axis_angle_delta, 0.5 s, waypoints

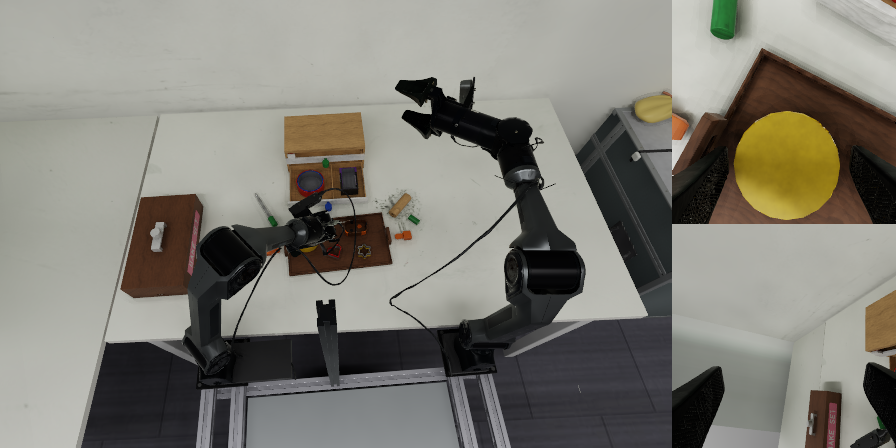R 421 -148 402, 62 77 -12, 18 -28 -94, 96. L 309 90 24, 34 21 -92, 53 -85 0, 85. Camera -171 18 954, 49 -1 -87, -5 -100 -1

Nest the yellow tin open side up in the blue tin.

right position: 0.0 0.0 0.0; rotation: -0.29 -0.96 0.03 0.1; gripper: 9.7
left position: 0.0 0.1 -0.2; rotation: 0.12 0.62 -0.78 0.1; gripper: 7.5
